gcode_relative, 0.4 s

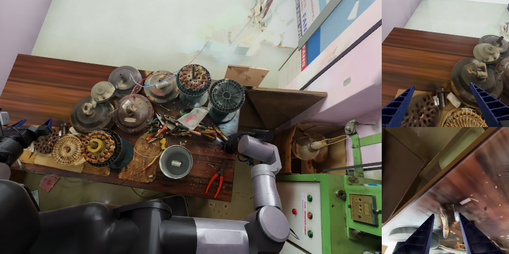R 235 -531 17, 27 11 -96, -46 89 -3, 45. L 437 217 206, 79 -12 -60, -14 -99 2, 103. Camera 98 -331 949, 25 -5 -97, -20 -98 0

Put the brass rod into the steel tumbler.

T1 G91 G1 X0.8 Y-0.5 Z-1.0 A0.0 B0.2 C0.5 S0.0
